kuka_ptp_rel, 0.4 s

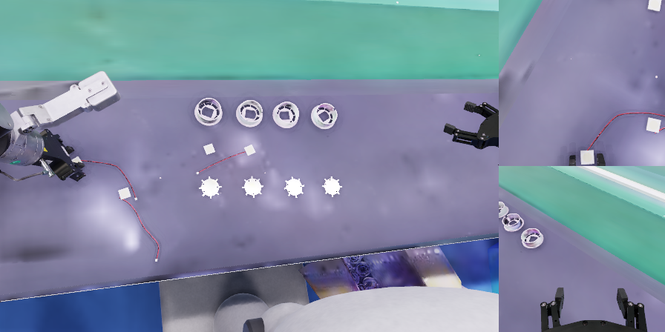R joints 61 106 -97 -106 69 -7 27, 371 -382 136, 66 49 -57, 60 -80 0, 69. L joints -103 76 134 -99 -44 32 -36, 352 365 29, 13 -20 -97, -86 -51 -1, 28. Camera 158 191 707, 23 -22 -95, -10 -98 20

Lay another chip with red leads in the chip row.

R: GRIP(69.4)
L: PTP_REL {A1 7.30, A2 -0.62, A3 -6.31, A4 1.49, A5 0.77, A6 -0.31, A7 0.43}
L: GRIP(23.1)
